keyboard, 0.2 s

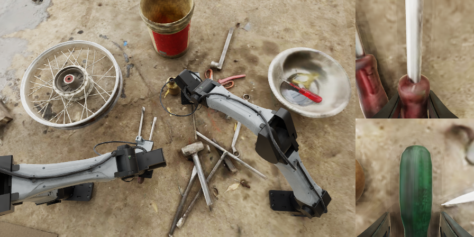R 47 719 349, -8 90 42, 99 4 9, 46. L -147 702 31, -2 100 1, 99 2 -16, 23. Camera 722, -2 95 32, 100 2 0

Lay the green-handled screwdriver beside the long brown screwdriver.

L> a2 f5 w1 j1 x23
